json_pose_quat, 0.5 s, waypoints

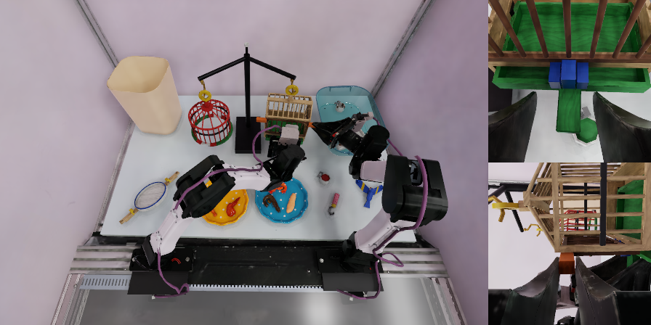R 408 -217 207, 76 65 2, 3 -1 -100, 14. L 407 -110 100, 97 -11 -23, -12 -99 -4, 55. Camera -123 9 849, 51 3 -86, 1 -100 -3
{"right": {"position": [0.408, -0.217, 0.207], "rotation": [0.643, -0.642, 0.283, -0.308], "gripper": 0.014}, "left": {"position": [0.407, -0.110, 0.100], "rotation": [0.024, 0.781, -0.060, 0.621], "gripper": 0.055}}

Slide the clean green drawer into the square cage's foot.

{"right": {"position": [0.406, -0.216, 0.206], "rotation": [0.646, -0.644, 0.282, -0.297], "gripper": 0.000}, "left": {"position": [0.418, -0.113, 0.106], "rotation": [0.034, 0.778, -0.052, 0.625], "gripper": 0.056}}
